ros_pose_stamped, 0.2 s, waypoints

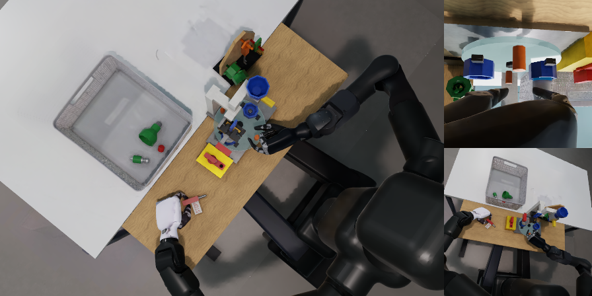R 382 -60 89, 82 10 -56, -12 99 1, 31, tips -31 95 160, -34 144 176, -32 94 110, -52 98 108, -68 101 103. L 425 229 5, -27 -43 -86, 83 -55 1, 17, tips -5 114 158, -5 157 167, 9 105 109, 27 109 111, 48 115 108. Camera 356 140 1351, 6 -8 -99, -81 -59 0
right_pose: {position: {x: 0.3821, y: -0.0603, z: 0.0888}, orientation: {x: -0.053, y: 0.883, z: 0.032, w: 0.465}}
right_gripper: {position: 0.0307}
right_thumb: {thumb_x: -0.0306, thumb_y: 0.0952, thumb_z: 0.1602}
right_index: {index_x: -0.0345, index_y: 0.1445, index_z: 0.1761}
right_middle: {middle_x: -0.0319, middle_y: 0.0939, middle_z: 0.1104}
right_ring: {ring_x: -0.0517, ring_y: 0.0977, ring_z: 0.1076}
right_little: {little_x: -0.0677, little_y: 0.1011, little_z: 0.1030}
left_pose: {position: {x: 0.4252, y: 0.2294, z: 0.0054}, orientation: {x: 0.851, y: 0.455, z: -0.229, w: 0.128}}
left_gripper: {position: 0.0170}
left_thumb: {thumb_x: -0.0055, thumb_y: 0.1140, thumb_z: 0.1582}
left_index: {index_x: -0.0049, index_y: 0.1566, index_z: 0.1666}
left_middle: {middle_x: 0.0091, middle_y: 0.1055, middle_z: 0.1090}
left_ring: {ring_x: 0.0273, ring_y: 0.1095, ring_z: 0.1108}
left_little: {little_x: 0.0478, little_y: 0.1152, little_z: 0.1081}

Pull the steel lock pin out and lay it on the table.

right_pose: {position: {x: 0.3822, y: -0.0603, z: 0.0889}, orientation: {x: -0.053, y: 0.883, z: 0.031, w: 0.466}}
right_gripper: {position: 0.0361}
left_pose: {position: {x: 0.4248, y: 0.2299, z: 0.0052}, orientation: {x: 0.850, y: 0.457, z: -0.230, w: 0.125}}
left_gripper: {position: 0.0377}
left_thumb: {thumb_x: -0.0058, thumb_y: 0.1113, thumb_z: 0.1591}
left_index: {index_x: -0.0053, index_y: 0.1648, index_z: 0.1672}
left_little: {little_x: 0.0478, little_y: 0.1152, little_z: 0.1080}
